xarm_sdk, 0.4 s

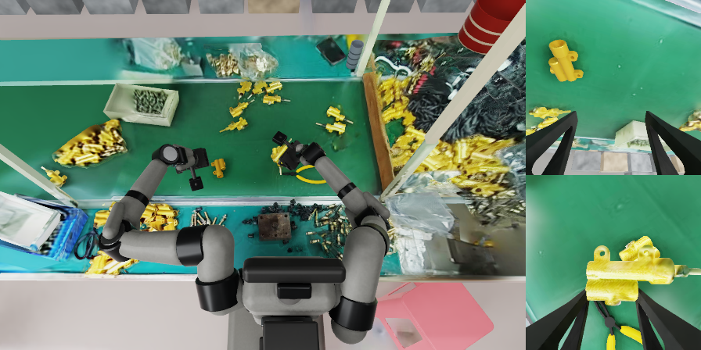R 545 -15 71, 27 45 -85, 84 -54 -2, 48. L 484 330 137, 36 12 -93, -30 95 0, 72. Camera -114 44 1196, 46 2 -89, 2 -100 -1
right.set_servo_cartesian([545.0, -15.3, 71.1, -178.4, -31.7, 56.3])
right.set_gripper_position(456)
left.set_servo_cartesian([483.8, 330.5, 136.9, 179.7, 22.3, -162.7])
left.set_gripper_position(683)

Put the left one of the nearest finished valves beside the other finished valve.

right.set_servo_cartesian([533.7, 24.8, 73.4, -179.1, -31.5, 73.7])
right.set_gripper_position(47)
left.set_gripper_position(691)
